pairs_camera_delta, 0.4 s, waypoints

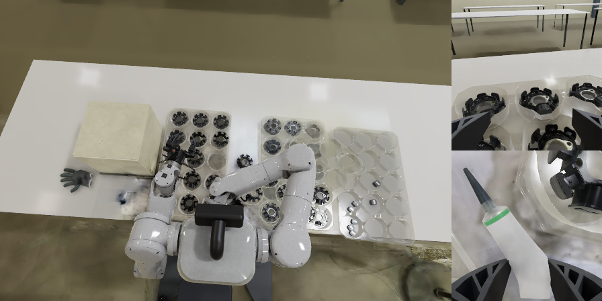R 29 244 1131, 24 32 92, 82 44 -37, 31. L -196 -61 1168, 22 -77 60, 97 23 -6, 80. Camera 1201, 2 -35 -94

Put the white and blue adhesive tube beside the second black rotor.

R: position x=+5 y=-148 z=+45 rotation rx=+7.4 ry=-0.3 rz=-7.3 grip=-21 | L: position x=+0 y=+0 z=+0
